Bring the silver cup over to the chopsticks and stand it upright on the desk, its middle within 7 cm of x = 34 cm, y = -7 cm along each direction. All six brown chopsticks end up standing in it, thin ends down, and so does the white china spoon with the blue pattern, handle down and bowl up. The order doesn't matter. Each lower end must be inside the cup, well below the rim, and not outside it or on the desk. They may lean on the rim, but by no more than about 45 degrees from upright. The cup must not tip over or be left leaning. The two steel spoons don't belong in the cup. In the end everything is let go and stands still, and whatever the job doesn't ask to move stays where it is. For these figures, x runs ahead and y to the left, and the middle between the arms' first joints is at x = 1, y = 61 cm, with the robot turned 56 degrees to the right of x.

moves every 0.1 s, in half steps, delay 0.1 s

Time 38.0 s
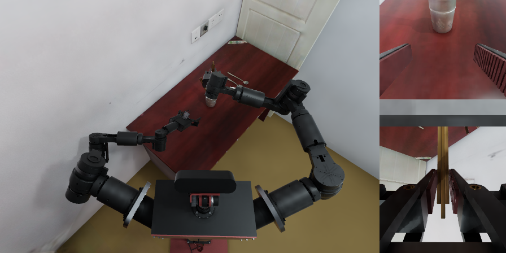C561 R528734477508552585400508504016e600689386 L503794438547558567582500442084e380739364

R495498502
hold
hold
hold
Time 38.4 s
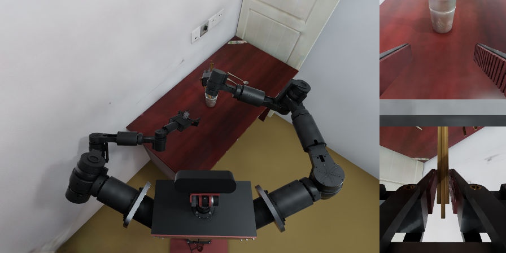C561 R527734478507553584400509502016e599689386 L503794438547558567582500442084e380739364

R497516501499500497490
R495534502
R491556505496500494490
R491572505495500491490
R489580504495500493490
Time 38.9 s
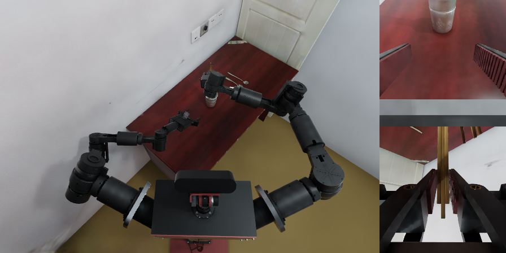C561 R525743479509554583401513502016e596693385 L503794438547558567582500442084e380739364

R487582503495500493490
R489580504495500491490
R487580503495500491490
R490566502496500494490
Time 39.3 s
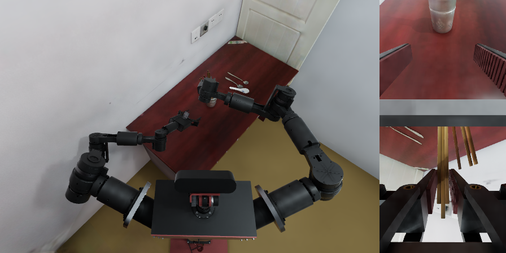C561 R524757480512556582402518502016e590698383 L503794438547558567582500442084e380739364

R491552500496500494490
R496530500497500496515
R498514499500500500515
R500506500500500500514
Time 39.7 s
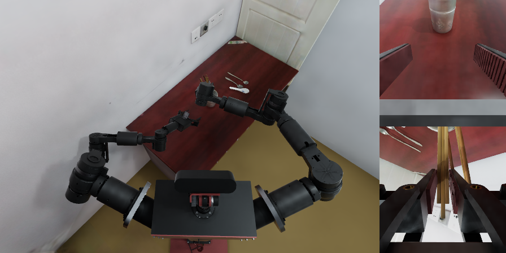C561 R522766480513557581402521501021e585702381 L503794438547558567582500442084e380739364

R500502500500500500505
hold
hold
hold
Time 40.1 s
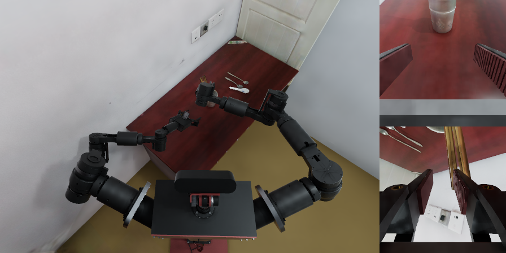C561 R523767480514557581402521502029e585702381 L503794438547558567582500442084e380739364

hold
hold
R503492486499506506500
R505484471496512513500
R517478452492524530540
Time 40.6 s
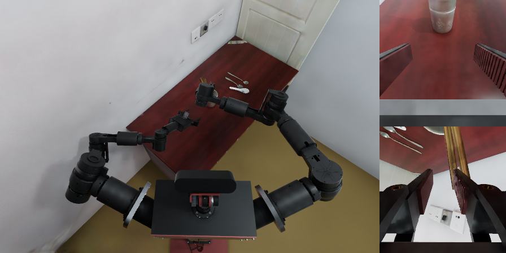C561 R523766478514558580402518504029e586702381 L503794438547558567582500442084e380739364

R533472443490536544540
R552494476489542550535
R567518513488546552516
R585536535487548554506
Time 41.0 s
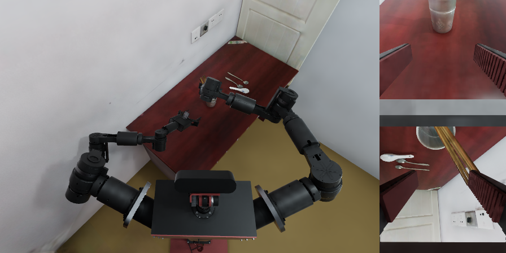C561 R530763471513569571406486531071e595702384 L503794438547558567582500442084e380739364

R587542545487546554500
R590544549487546554500
R588546548487548554500
R589546546487548554500
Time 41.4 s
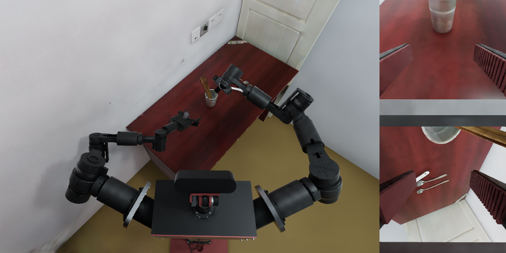C561 R546772480506579561434457562073e610708385 L503794438547558567582500442084e380739364

R589546546486548556500
R590546549486548556500
R590544549486548556500e559542480
R589544546486548556500e551544478
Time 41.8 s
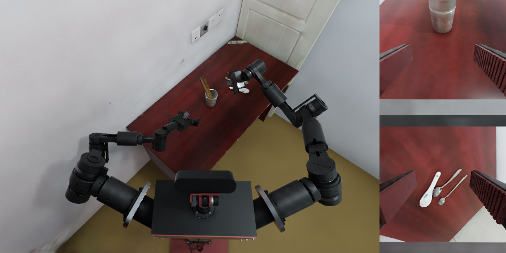C561 R563780489492584553480446582073e624714383 L503794438547558567582500442084e380739364

R589546546486550556500
R585548544487550554500
R580552542488550556500
R567562535488548556500
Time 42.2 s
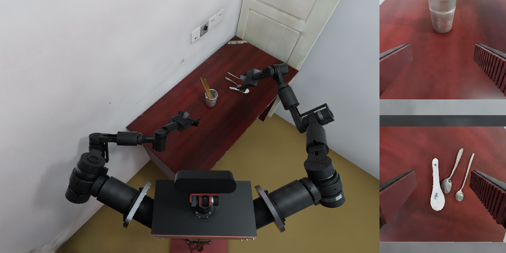C561 R581791500474582551537460584073e633723378 L503794438547558567582500442084e380739364

R556570527486548556500
R539578519487548554500
R522584511488544552500
R510568503490532538500
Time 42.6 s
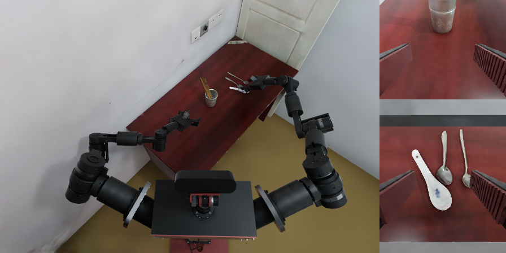C561 R590803505463575555570484569073e633729375 L503794438547558567582500442084e380739364

R503552499491524527500
R499526497496510512500
R499508497
R500500500
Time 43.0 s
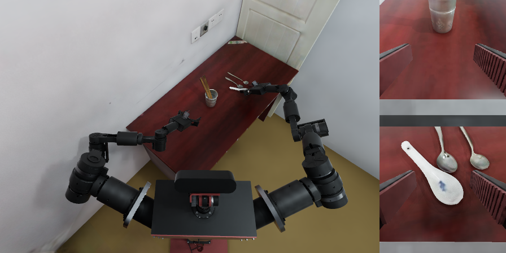C561 R591812505459571557581499559073e630734373 L503794438547558567582500442084e380739364

hold
hold
R499512502
R498524504
R496530503498502504500
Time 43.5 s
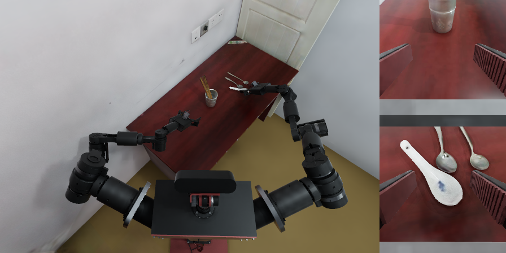C561 R592815505459571557580498560073e629733374 L503794438547558567582500442084e380739364

R495528502
R497516501499500502486
R497502501499500502486e492490507
R499496502499502502483
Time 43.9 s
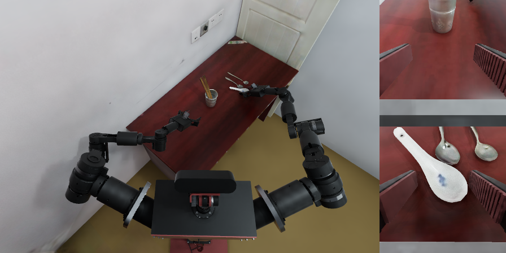C561 R591818505458571557580499560064e625732376 L503794438547558567582500442084e380739364

R500498500500500500495
R500498500500500500491
R500498500500500500492
R500498500500500500489
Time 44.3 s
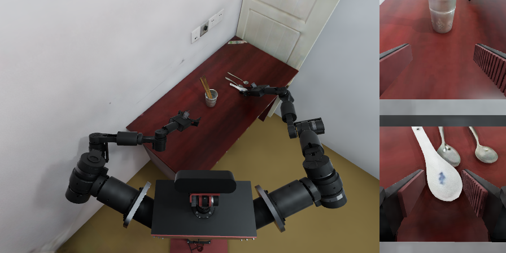C561 R590818505458571557581500559049e625731376 L503794438547558567582500442084e380739364

R500498500500500500493
R500498500500500500460
R500498500500500500460
R500498500500500500460
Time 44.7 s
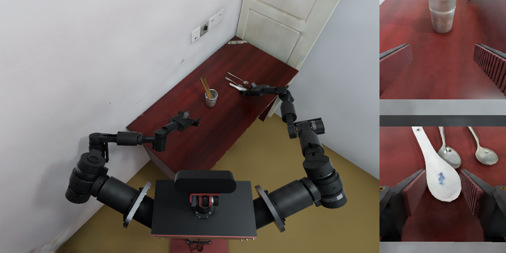C561 R590817505458571557580500559046e626732375 L503794438547558567582500442084e380739364

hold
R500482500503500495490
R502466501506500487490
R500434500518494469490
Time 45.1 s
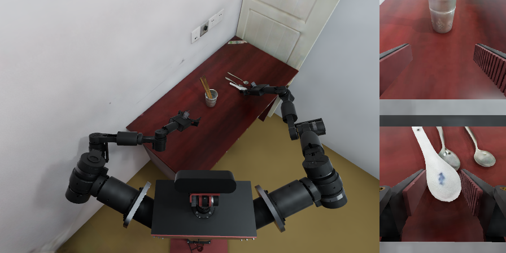C561 R590815506460571558581499558046e628733374 L503794438547558567582500442084e380739364

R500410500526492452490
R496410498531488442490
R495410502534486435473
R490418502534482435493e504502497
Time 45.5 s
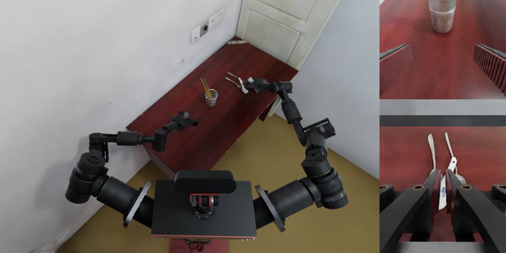C561 R590797506481569569573463558003e639736369 L503794438547558567582500442084e380739364

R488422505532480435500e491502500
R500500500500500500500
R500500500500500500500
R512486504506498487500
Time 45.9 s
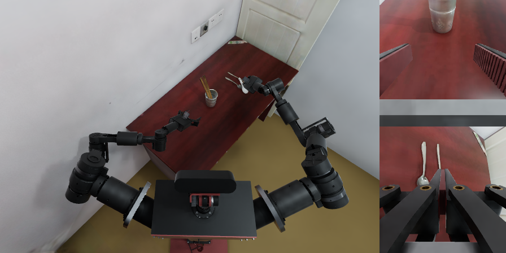C561 R589789506492564576556439556000e639736369 L503794438547558567582500442084e380739364

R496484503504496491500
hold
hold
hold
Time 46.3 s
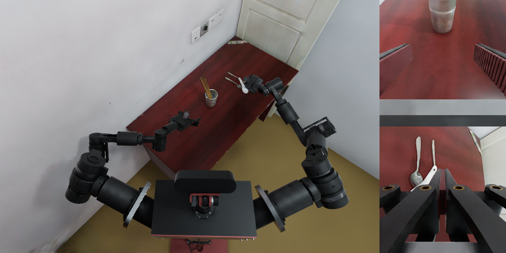C561 R589787507494562578553436556000e640735369 L503794438547558567582500442084e380739364

hold
R501508498496508512540
R504518496491518522540
R509530495481528538540
R512538495476534548535
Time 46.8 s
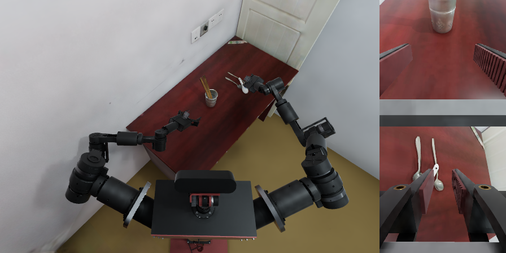C561 R590789507494565575564445553032e638736369 L503794438547558567582500442084e380739364

R513540495473538554521
R512540495473538554512
R509556495477534547500
R509574495481528539500
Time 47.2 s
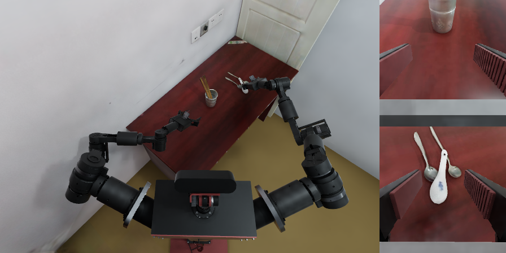C561 R594799505486575565591483538059e633737370 L503794438547558567582500442084e380739364

R504568496489516523500
R501552498496506509500
R498528499
R498510499
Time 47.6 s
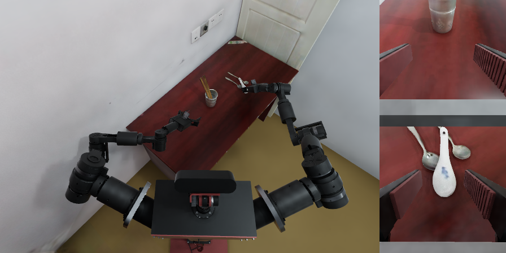C561 R595812504482577561596499530059e630738370 L503794438547558567582500442084e380739364

hold
hold
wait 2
R500514504
R501528507
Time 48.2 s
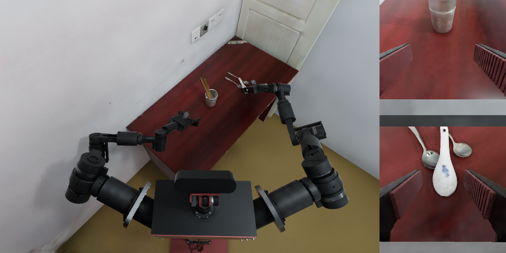C561 R595812505482577561595499530059e628738370 L503794438547558567582500442084e380739364

R498536508
R497534510
R497518505500502500481
R498504499500502500481
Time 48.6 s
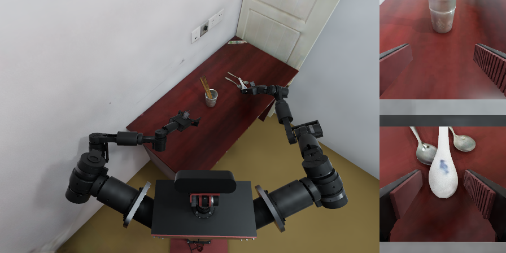C561 R595818507482577561596499530057e625737372 L503794438547558567582500442084e380739364

R500500500500500500460
R500500500500500500460
R500498500500500500460
R500500500500500500460
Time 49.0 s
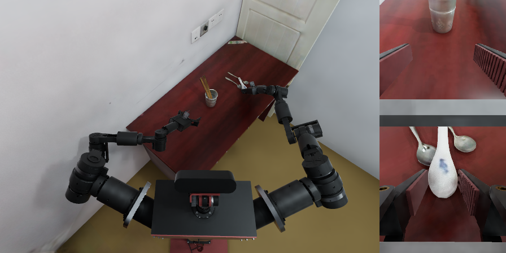C561 R594818507482577562596499529042e625737372 L503794438547558567582500442084e380739364

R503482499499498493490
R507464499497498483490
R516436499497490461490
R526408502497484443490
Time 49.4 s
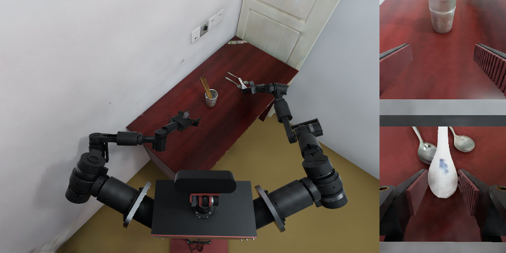C561 R596813505491581559594487532042e624734374 L503794438547558567582500442084e380739364

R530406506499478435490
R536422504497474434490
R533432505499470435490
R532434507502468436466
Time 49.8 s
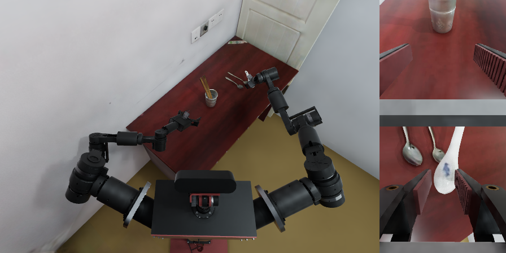C561 R603796506519579559570447548013e622725379 L503794438547558567582500442084e380739364

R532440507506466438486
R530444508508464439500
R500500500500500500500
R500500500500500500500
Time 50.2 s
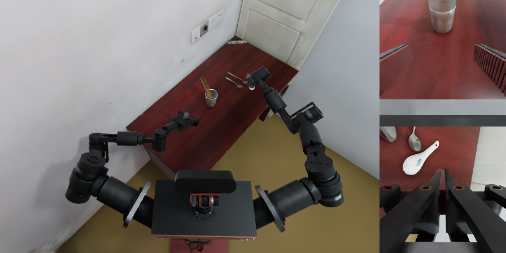C561 R607787507531569566541428556000e623723380 L503794438547558567582500442084e380739364

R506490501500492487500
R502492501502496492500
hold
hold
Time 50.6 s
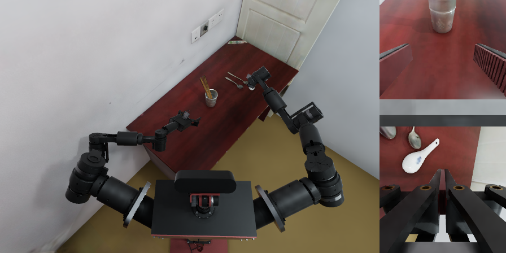C561 R608787507532568566538427557000e623723380 L503794438547558567582500442084e380739364

hold
R503508504503508513540
R501516507506514525540
R501528512506520537540
R503536513507528546533
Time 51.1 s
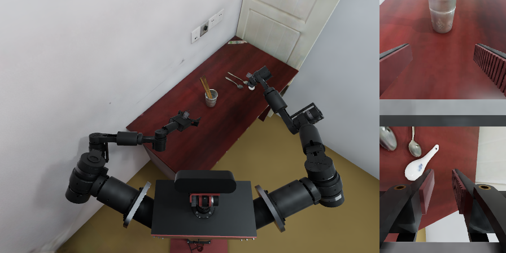C561 R606788509527570566551431552032e623724379 L503794438547558567582500442084e380739364

R505538513507530548520
R504538515509528549511
R505538513508528551500
R505538513508530551500
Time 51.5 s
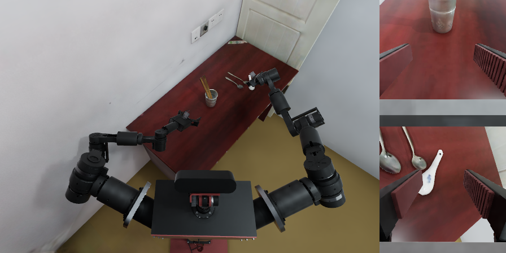C561 R607795512515573566581452534058e625728377 L503794438547558567582500442084e380739364

R505538513509530549500
R503540513509530549500
R502548510507526544500
R503554508506520537500
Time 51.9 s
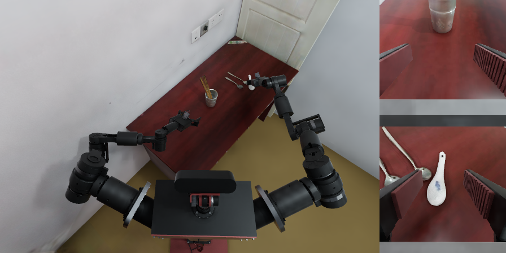C561 R608803516503571570599487509058e626733374 L503794438547558567582500442084e380739364

R503552504503512521500
R502550501501508512500
R500542500499504506500
R498534499
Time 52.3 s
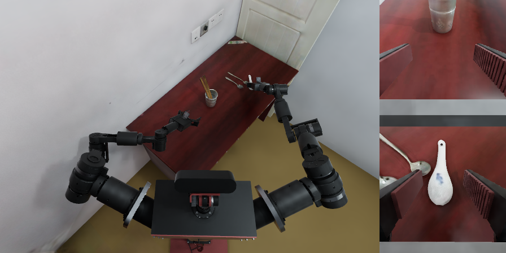C561 R609813516500571571600498503058e624736373 L503794438547558567582500442084e380739364

R500516500
R498506499
hold
hold
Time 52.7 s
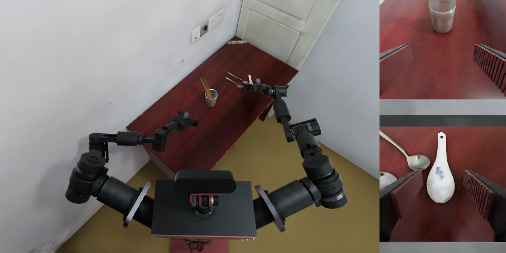C561 R609816516499571570600499502058e622735373 L503794438547558567582500442084e380739364

hold
R499502502
R496502503502498501500
R495502502501496503500
R497504501499496502500
R499504502499496502500
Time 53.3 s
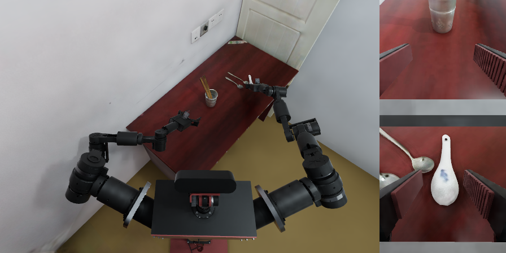C561 R607816517497571571600499505058e622735374 L503794438547558567582500442084e380739364

R496502503
R496502503502498501500
R499504502
R502506501
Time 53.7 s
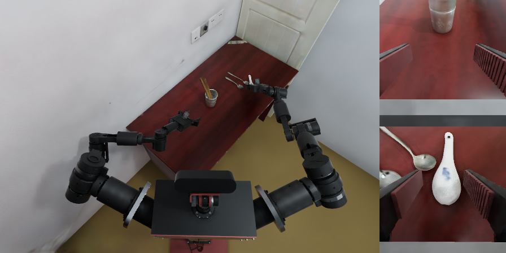C561 R606817517495570571600500507058e622735374 L503794438547558567582500442084e380739364

R500506500
R500504500
R500504500
R500506500
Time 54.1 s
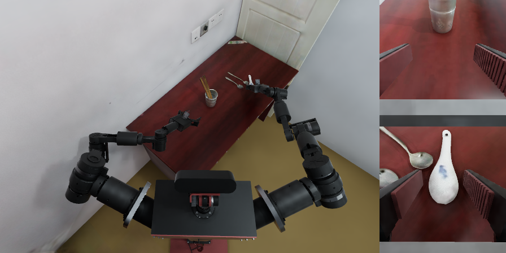C561 R608818517495570571600499507058e622735374 L503794438547558567582500442084e380739364

R500506500
R500506500
R500506500
R500506500
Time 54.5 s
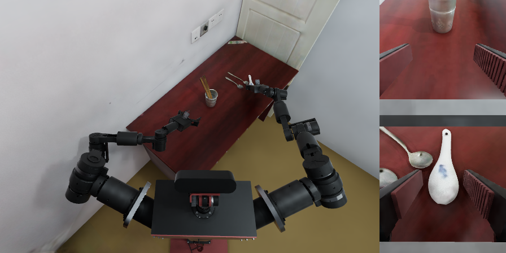C561 R608819517495570571600499507058e621734374 L503794438547558567582500442084e380739364

R500506500
R500506500
R498506499
R498506499
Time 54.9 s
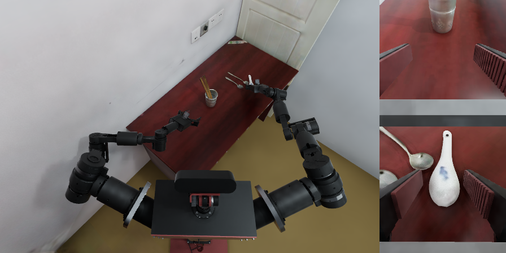C561 R607819518495570572600500507058e620734375 L503794438547558567582500442084e380739364

R500500500
R500500500
hold
hold
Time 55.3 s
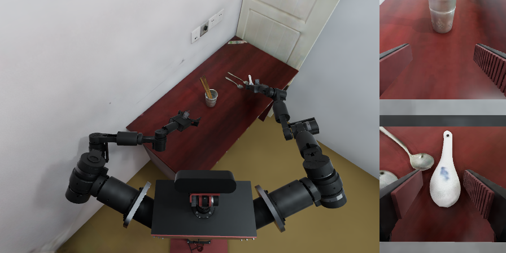C561 R607819518495570572600500507058e620734375 L503794438547558567582500442084e380739364

hold
R503502495
R504500491
R504500493498498499490
R502502496498498499490
R501500498498500499484
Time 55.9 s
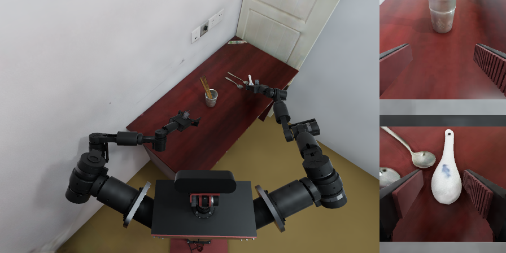C561 R607818517494570571600500508053e621735374 L503794438547558567582500442084e380739364

R503500499500502500492
R500500500500500500495
R500502500
hold
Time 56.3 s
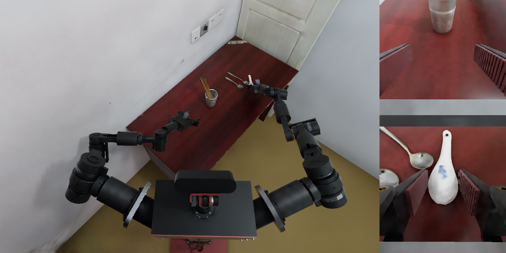C561 R607818517495570571600500508043e622735374 L503794438547558567582500442084e380739364

hold
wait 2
R501500498500500500495
R501502498500500500505
hold
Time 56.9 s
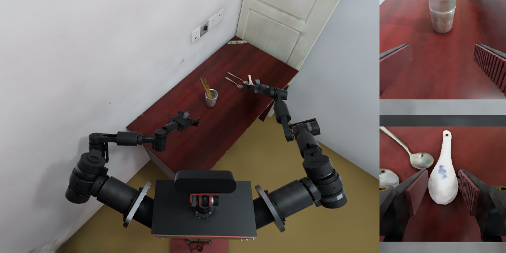C561 R607818517495570571600500508042e622735374 L503794438547558567582500442084e380739364

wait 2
R500496500
R500490500
R501484498
R500480500
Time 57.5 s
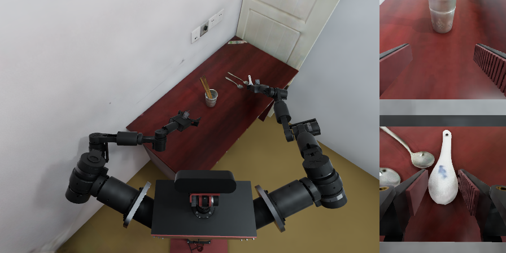C561 R607818516494571571600500508042e622735374 L503794438547558567582500442084e380739364

R500482500
R502484501
R501490503
R501496503
